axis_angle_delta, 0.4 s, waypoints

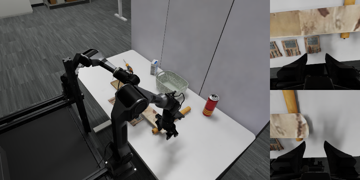R 259 -306 72, -1 1 -100, -1 -100 -1, 56. L 203 -111 81, 2 -4 -100, -6 -100 4, 56. Camera -171 -643 840, 43 61 -67, 82 -58 1

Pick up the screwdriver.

right position: 0.0 0.0 0.0; gripper: 5.6
left position: 7.8 13.2 0.5; rotation: 0.11 0.01 -0.99 28.9; gripper: 6.0
